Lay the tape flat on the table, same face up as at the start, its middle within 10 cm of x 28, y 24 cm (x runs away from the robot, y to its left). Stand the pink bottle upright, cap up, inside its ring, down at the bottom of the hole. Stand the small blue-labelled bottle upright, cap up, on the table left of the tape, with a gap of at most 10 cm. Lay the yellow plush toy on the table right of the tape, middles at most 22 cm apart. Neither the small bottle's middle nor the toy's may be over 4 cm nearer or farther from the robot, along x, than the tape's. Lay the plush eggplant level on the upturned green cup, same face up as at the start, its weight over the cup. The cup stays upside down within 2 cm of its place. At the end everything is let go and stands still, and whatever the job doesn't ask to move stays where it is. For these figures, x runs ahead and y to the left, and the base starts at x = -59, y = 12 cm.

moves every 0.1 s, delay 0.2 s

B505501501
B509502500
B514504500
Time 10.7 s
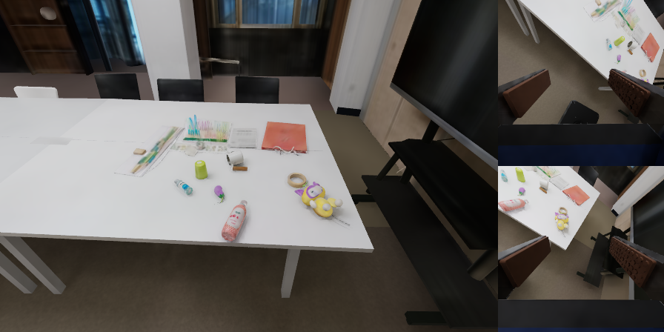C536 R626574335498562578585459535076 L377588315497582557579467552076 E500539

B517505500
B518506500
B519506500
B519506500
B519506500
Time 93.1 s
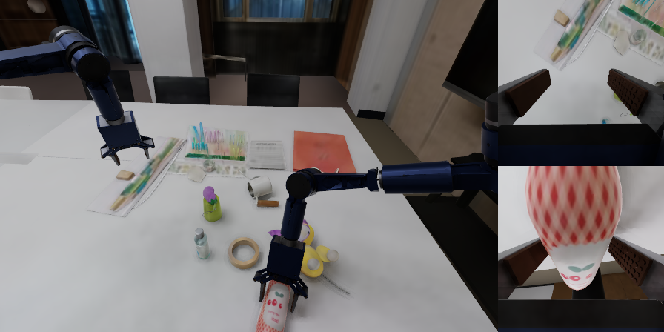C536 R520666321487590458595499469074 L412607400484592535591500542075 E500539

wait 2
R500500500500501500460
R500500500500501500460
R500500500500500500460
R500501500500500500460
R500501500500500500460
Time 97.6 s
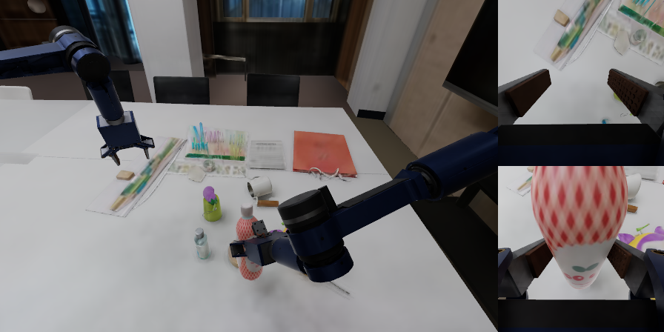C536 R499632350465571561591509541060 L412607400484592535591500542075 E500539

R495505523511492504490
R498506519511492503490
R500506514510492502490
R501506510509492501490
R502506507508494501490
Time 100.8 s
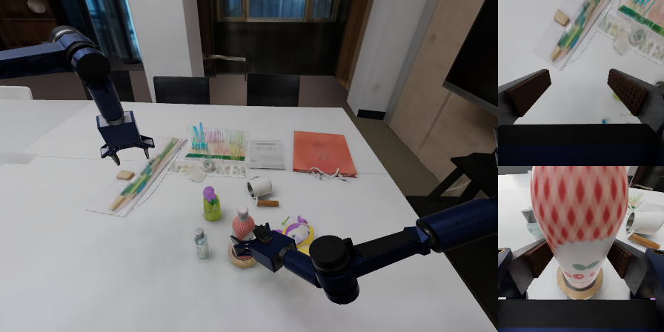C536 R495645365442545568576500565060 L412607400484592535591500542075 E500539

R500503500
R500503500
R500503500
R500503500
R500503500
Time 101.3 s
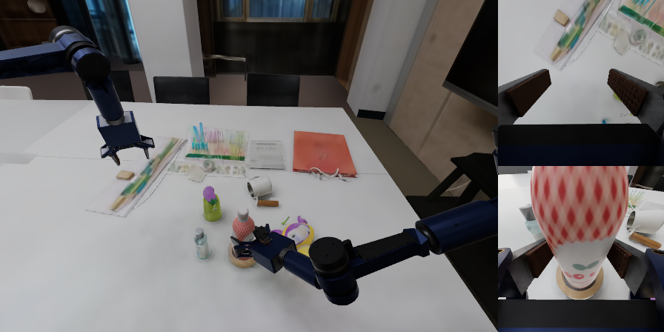C536 R495646365442545568576500564060 L412607400484592535591500542075 E500539

hold
hold
hold
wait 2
R500500500500500500516
R500500500500500500516
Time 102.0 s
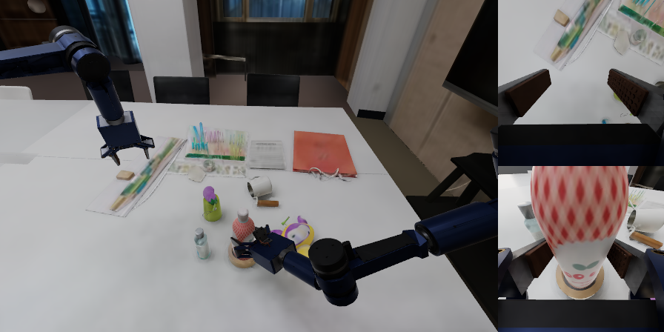C536 R495647365442545568576500564060 L412607400484592535591500542075 E500539

R500500500500500500515
R500500500500500500505
hold
hold
hold
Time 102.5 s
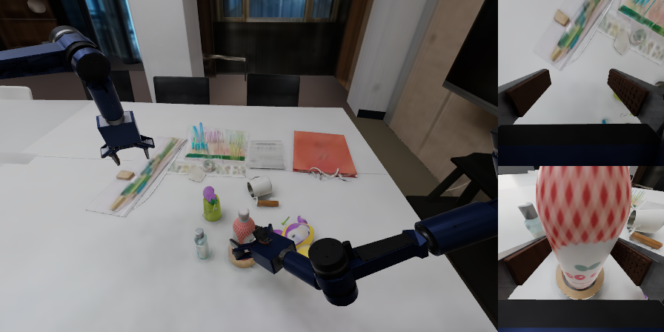C536 R495647365442545568576500565074 L412607400484592535591500542075 E500539

R503498495
R506495491
R508494490
R507496494
R505496494
R506495493
R506494492
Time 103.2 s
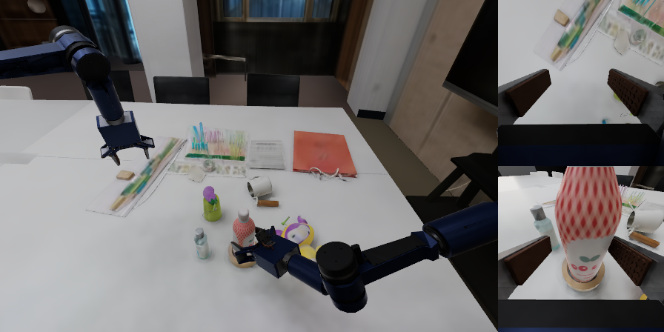C536 R497644361441544568576501565074 L412607400484592535591500542075 E500539

R506493493
R506491494
R505489494
R505489494
R504492496
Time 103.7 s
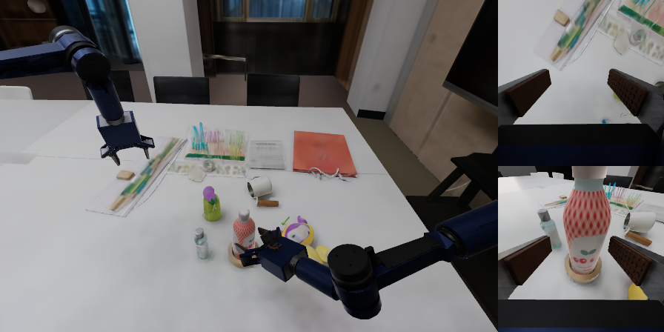C536 R500640357441544568576501565074 L412607400484592535591500542075 E500539

R504491496
R504489495
R505488494
R504492496
R501497499
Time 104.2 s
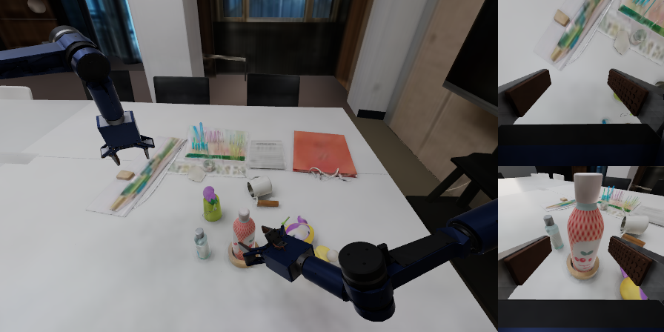C536 R502635354441544568576501565074 L412607400484592535591500542075 E500539

hold
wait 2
R504496499
R514484496
R526470492
R535460487
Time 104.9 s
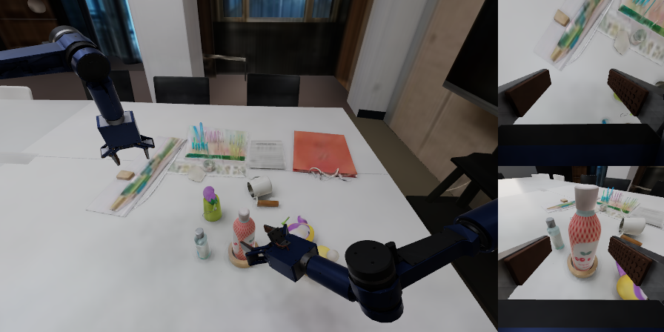C536 R504631353441544568576501565074 L412607400484592535591500542075 E500539

R538456480
R538458475
R534464473
R527473475
R517484484
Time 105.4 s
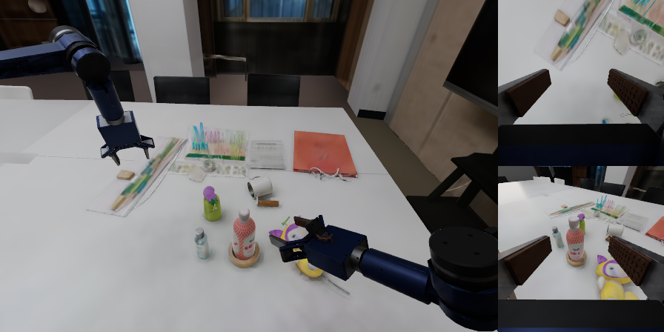C536 R522611342441545567575501566074 L412607400484592535591500542075 E500539

R507494495
R502499500
hold
hold
hold
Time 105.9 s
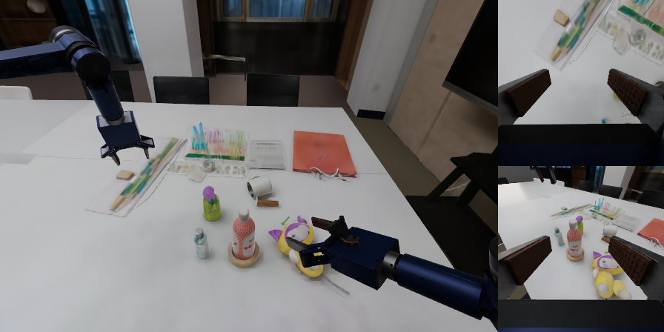C536 R528606337441544568576500565074 L412607400484592535591500542075 E500539

hold
hold
hold
hold
hold
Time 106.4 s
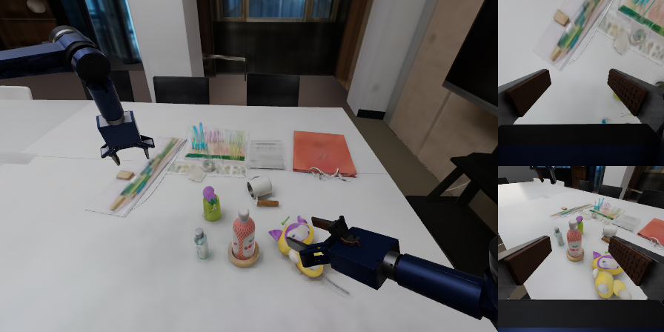C536 R528606337441544568576500565074 L412607400484592535591500542075 E500539

hold
hold
hold
hold
hold
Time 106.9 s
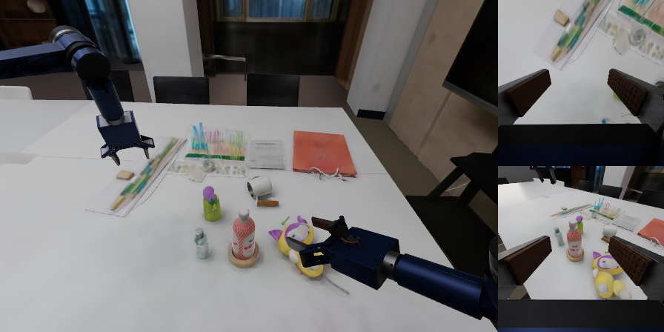C536 R528606337441544568576500565074 L412607400484592535591500542075 E500539

done
